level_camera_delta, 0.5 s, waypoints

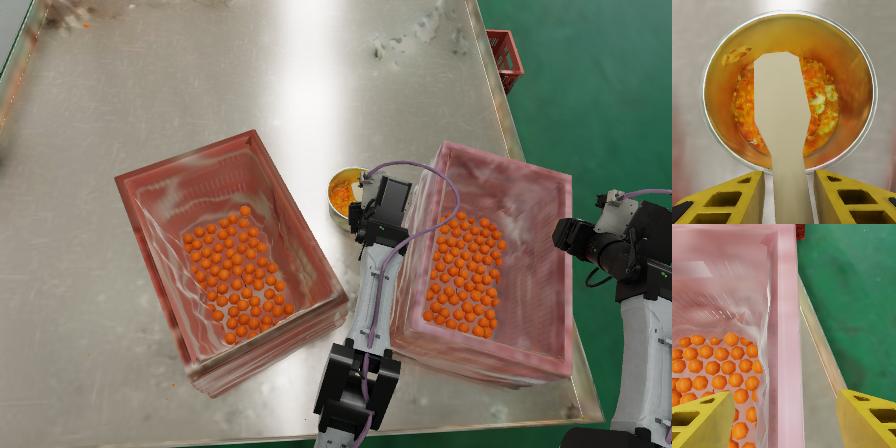R 543 665 330, 18 72 67, 97 0 -26, 53. L 144 792 424, -5 76 65, 100 0 8, 25. Camera 941, 9 89 44, 100 -10 0

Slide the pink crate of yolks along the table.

R502532498500500500499 L497538542496504500496
